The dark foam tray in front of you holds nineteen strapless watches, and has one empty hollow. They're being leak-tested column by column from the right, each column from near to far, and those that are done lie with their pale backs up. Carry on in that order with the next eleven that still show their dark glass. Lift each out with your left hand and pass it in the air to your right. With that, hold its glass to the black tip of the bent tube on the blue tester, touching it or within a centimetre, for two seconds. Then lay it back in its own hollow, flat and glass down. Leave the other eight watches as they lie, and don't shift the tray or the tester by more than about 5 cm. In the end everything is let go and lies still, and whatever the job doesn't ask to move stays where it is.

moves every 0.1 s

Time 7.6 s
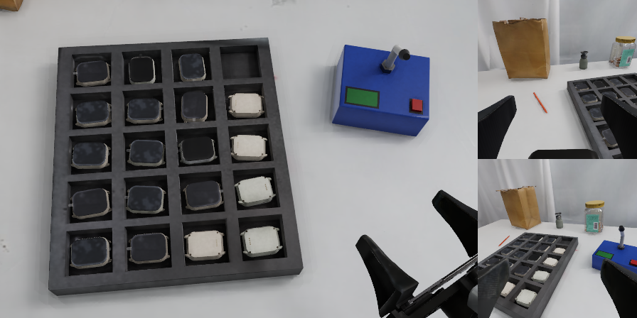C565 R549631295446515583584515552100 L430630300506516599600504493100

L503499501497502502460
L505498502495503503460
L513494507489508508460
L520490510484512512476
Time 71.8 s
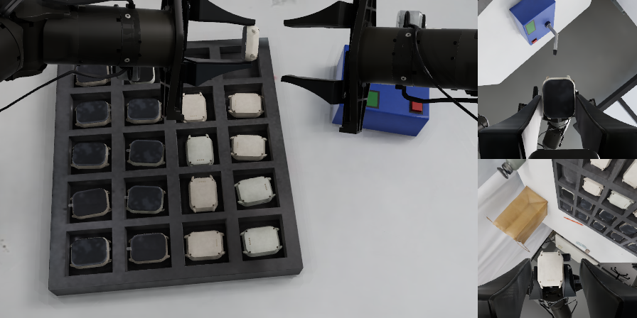C565 R519625339414539533496559419052 L511621340593531521503437577037

R490490497503498504500 L510501497498501497490
R495492496502497503500 L505504499
R496492496501498503500 L504504498
R497492495501498503500 L504505498
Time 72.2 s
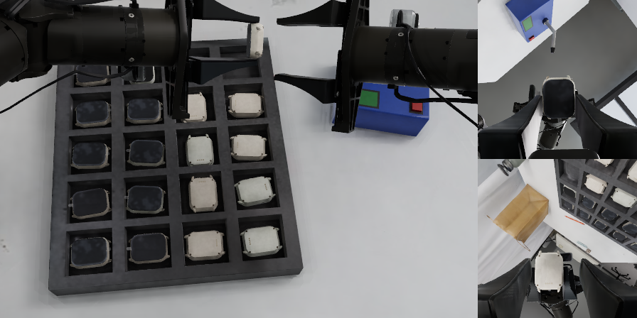C565 R518624339414539534496560420052 L512620340593529521502437578037

R497492495501498503500 L504505497
R497492495501498503500 L503504497
R497493495501497502500 L502502498
R498495496
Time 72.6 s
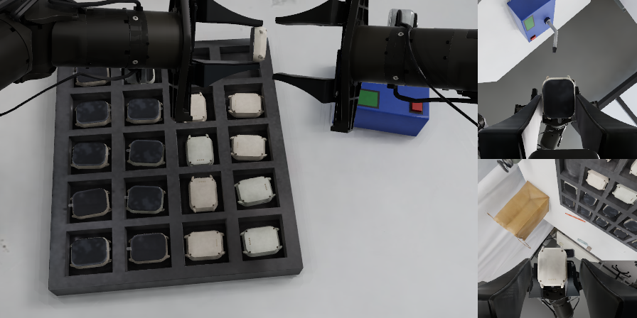C565 R517623338413537532496560420052 L513621340593530521503438578037

R499496497
R500497499
R501498500
R501498501
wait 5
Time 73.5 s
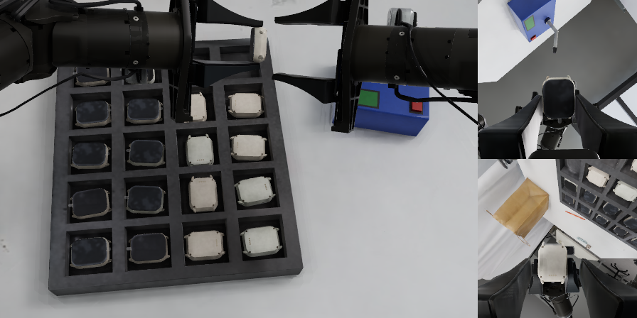C565 R517623338412536532496560420052 L513621340593530521503438578037

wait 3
R493503504
R485506509
R484508509
R486510509
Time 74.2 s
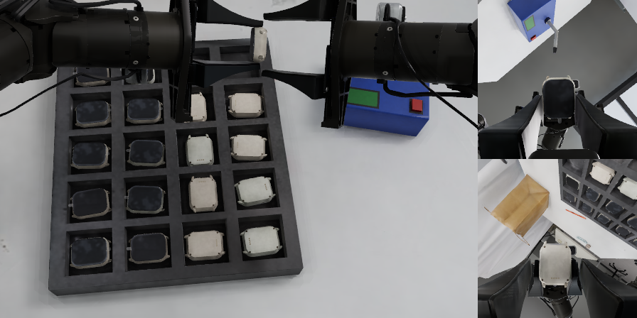C565 R513623339412536531497561421052 L513621340593530521503438578037

R492509507
R496507507
R498506506
R498506505
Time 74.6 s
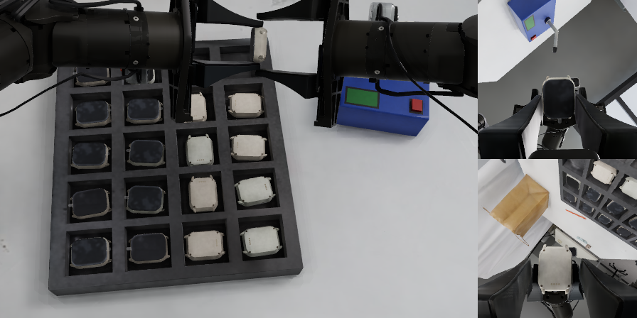C565 R512623340412536531497561421052 L513621340593530520503438578037

R498506505
R499506505
R499505504500502499495
R499503502500501499495
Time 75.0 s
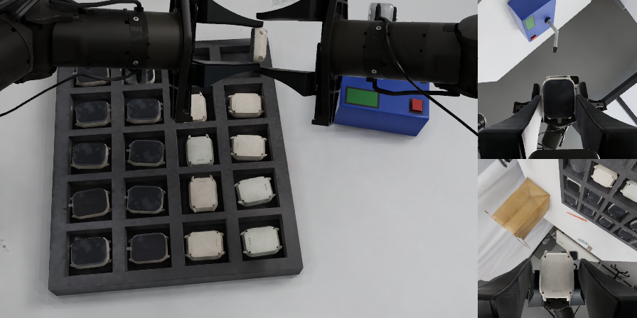C565 R512624341413537532496561421050 L513621340593530520503438578037

hold
hold
hold
hold
R500500500500500500480
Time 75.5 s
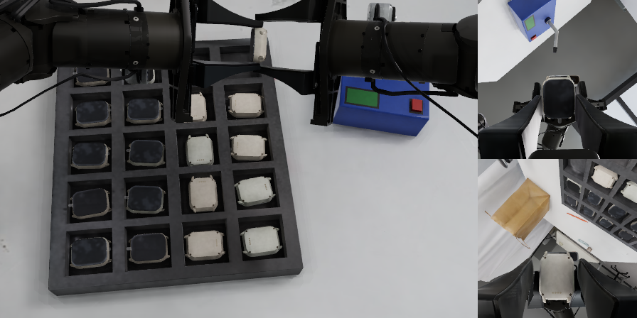C565 R512625341413537532496561421044 L513621340593530521503438578037

R500500499500500500480
R500500500500500500490
R500500500500500500492
R501499500500500500492
R501499500500500500492
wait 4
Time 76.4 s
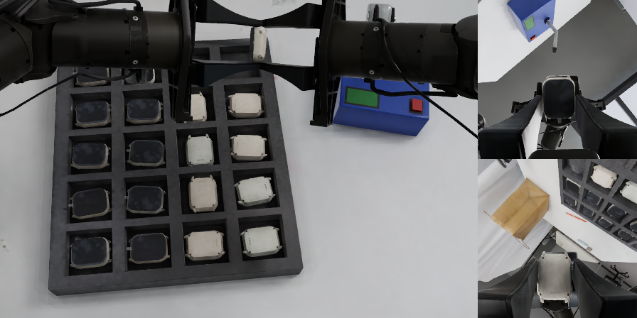C565 R512625341413537532497561421037 L513621340593529521502438578037

L500500499500500501514
L500500499500500501513
R506497497 L492498498500500500508
R513494494 L484496499
